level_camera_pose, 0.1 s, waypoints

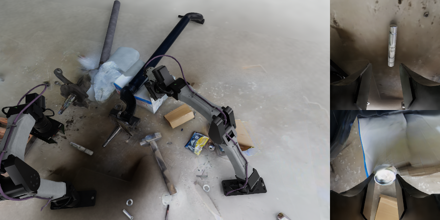R -72 783 598, -54 66 52, 69 -1 73, 34. L -521 789 349, -24 97 9, 39 2 92, 46. Camera 945, -1 85 53, 100 1 0
R482696399446566552569499573034 L370697337476597509539502592046

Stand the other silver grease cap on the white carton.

R478697403446564555571500570023 L370697337476597508539502592046
